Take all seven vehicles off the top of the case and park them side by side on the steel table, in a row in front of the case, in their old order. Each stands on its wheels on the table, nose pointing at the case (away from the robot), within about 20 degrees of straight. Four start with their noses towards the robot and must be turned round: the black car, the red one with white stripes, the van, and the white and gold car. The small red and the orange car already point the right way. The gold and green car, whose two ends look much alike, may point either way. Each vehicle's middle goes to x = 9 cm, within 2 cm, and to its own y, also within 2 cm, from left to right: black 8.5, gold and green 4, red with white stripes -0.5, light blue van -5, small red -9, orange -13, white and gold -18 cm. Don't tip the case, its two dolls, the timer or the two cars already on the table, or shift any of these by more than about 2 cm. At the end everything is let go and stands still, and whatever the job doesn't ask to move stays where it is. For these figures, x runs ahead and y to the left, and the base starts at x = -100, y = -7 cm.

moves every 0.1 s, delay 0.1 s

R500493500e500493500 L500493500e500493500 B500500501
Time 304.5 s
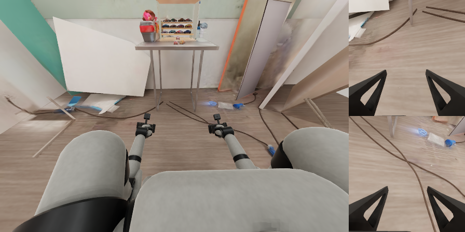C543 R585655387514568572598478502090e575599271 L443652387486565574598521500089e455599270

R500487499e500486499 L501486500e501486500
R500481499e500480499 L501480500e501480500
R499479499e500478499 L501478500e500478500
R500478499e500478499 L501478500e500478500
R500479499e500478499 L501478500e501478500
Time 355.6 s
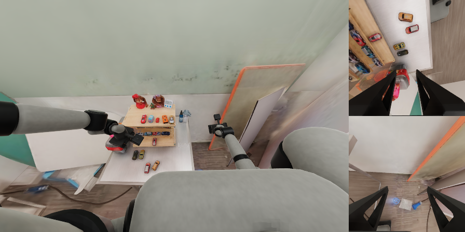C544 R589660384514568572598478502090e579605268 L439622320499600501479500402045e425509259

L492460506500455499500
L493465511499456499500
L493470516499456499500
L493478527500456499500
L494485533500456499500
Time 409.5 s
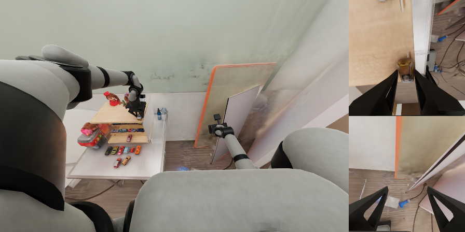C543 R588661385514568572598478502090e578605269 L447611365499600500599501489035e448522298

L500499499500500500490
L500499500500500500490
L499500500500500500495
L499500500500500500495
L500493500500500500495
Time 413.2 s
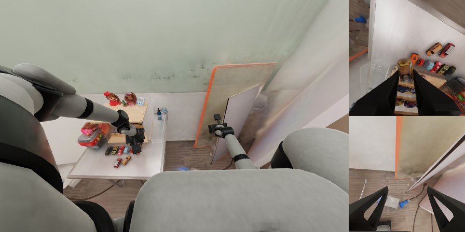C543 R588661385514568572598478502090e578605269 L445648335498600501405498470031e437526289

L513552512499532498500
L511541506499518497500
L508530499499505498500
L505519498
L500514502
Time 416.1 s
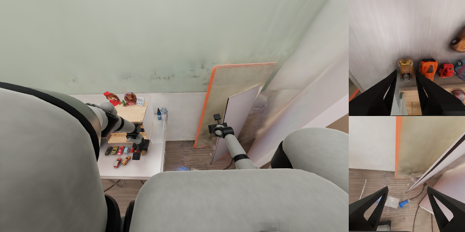C543 R588661385514568572598478502090e578605269 L446673338500600500400500505042e449549299

L492475499
L492469498
L494460493
L493453489
L493445479
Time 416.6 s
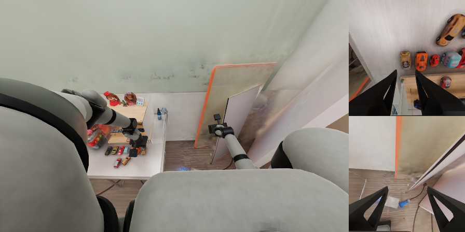C543 R588661385514568572598478502090e578605269 L446660337501600500400501506042e444537296

L491439473e472444465
L492443469e472450459
L490450469
L491466475
L494478481
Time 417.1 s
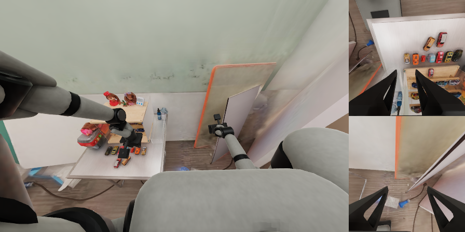C543 R588661385514568572598478502090e578605269 L445635325501600501400501506042e434515282

L496490491e490495486
L499497492e492500492
L496500495
L497502492
L498502494
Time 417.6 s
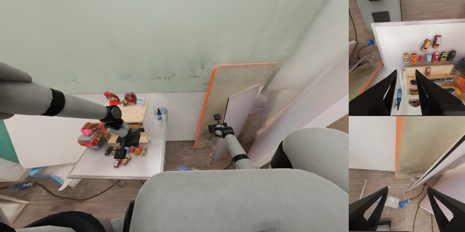C543 R588661385514568572598478502090e578605269 L445630323501600502400500505042e432512276

L497501494
L498501495
L499500497
hold
hold
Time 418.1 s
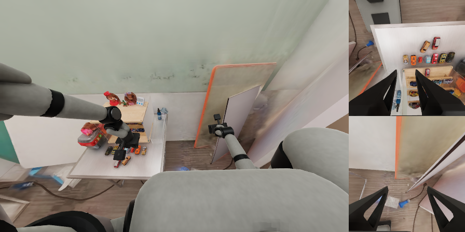C543 R588661385514568572598478502090e578605269 L444631321500600501400500505042e432512276

hold
hold
hold
hold
hold
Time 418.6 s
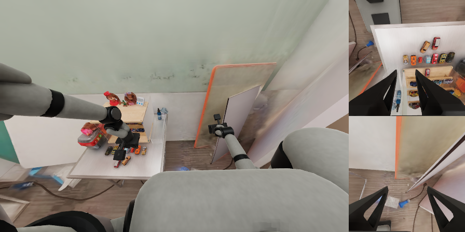C543 R588661385514568572598478502090e578605269 L444631321500600500400500505042e432512276

hold
hold
hold
hold
hold
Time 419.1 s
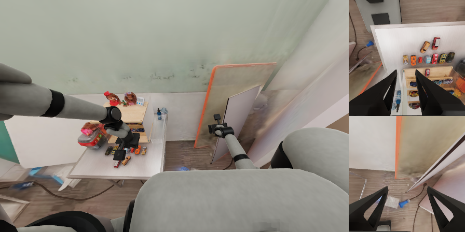C543 R588661385514568572598478502090e578605269 L444631321500600500400500505042e432512276

done
